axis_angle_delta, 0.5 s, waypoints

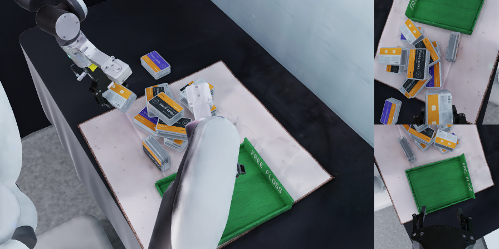R 403 -195 205, 28 29 -91, 92 -34 17, 69. L 336 185 112, 34 -14 -93, -89 -37 -27, 59. Camera 141 -550 932, 30 54 -79, 88 -48 0

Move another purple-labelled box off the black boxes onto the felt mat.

right rotation: -0.18 -0.93 -0.31 0.1
left position: -0.1 10.2 -5.5; rotation: -0.39 0.92 0.09 15.2; gripper: 1.8
